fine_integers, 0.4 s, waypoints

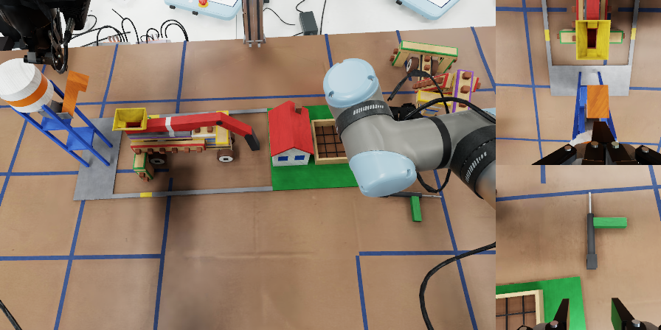R 485 -267 154, -2 -38 -92, -100 7 0, 39. L 604 352 382, 0 20 -98, -100 -2 0, 0. Camera 192 -19 828, 41 5 -91, 0 -100 -5
48498,-26738,15450,19329,-20717,3848,3894,60448,35246,38222,-21402,20882,2199,5

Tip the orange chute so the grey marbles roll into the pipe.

46599,-34487,6118,18105,-19837,5364,3901,60454,35248,38206,-21401,20881,2198,18
